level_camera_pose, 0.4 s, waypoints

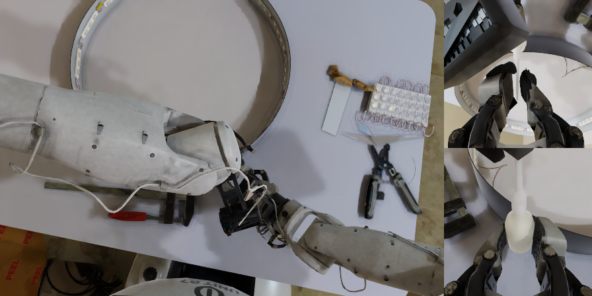R 19 812 91, -74 32 59, 60 -10 80, 32. L 1 718 92, 14 99 5, -95 15 -29, 5. Camera 897, 0 98 18, 100 0 0
R505703273426532559560490580032 L500679273514599505405515471005

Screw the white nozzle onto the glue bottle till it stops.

R504701273425530559559490580000 L500680273513599504411510544000
